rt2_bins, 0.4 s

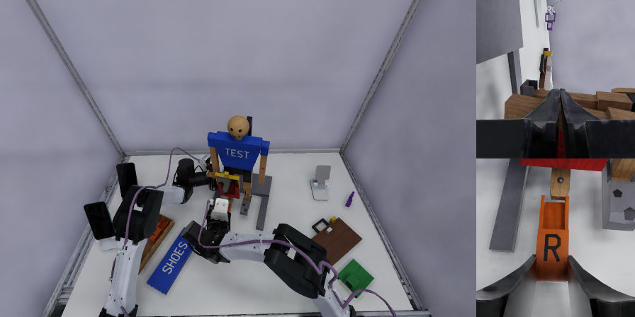R 341 34 63, 91 -19 -36, -20 -98 1, 31. L 494 6 113, 31 -94 -12, -1 -13 99, 0. Camera -79 -18 836, 69 -1 -72, -2 -100 0

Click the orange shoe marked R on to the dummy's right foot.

0 142 124 128 126 119 128 255 127 129 128 128 130 128 255
